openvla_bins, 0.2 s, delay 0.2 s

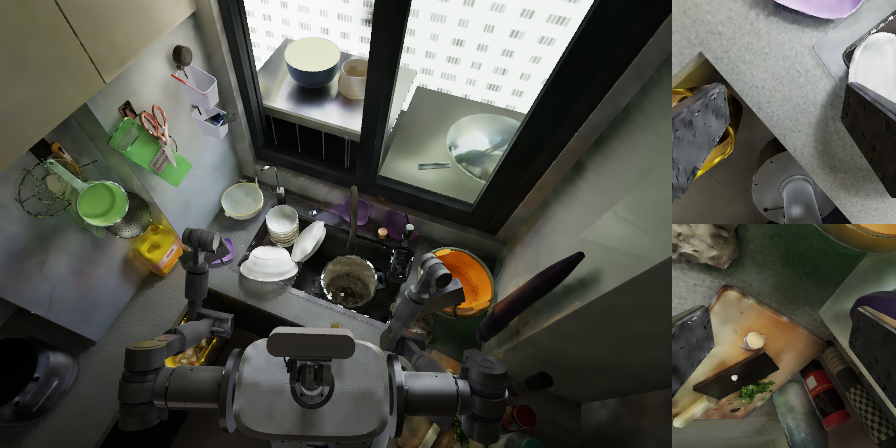R 394 345 1281, 35 72 60, 93 -35 -12, 73. L -489 169 1423, -5 41 91, 86 -45 25, 62. Camera 1638, 2 -54 -84

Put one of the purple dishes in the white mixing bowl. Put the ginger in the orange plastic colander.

135 165 127 105 104 120 191 124 124 135 146 111 90 163
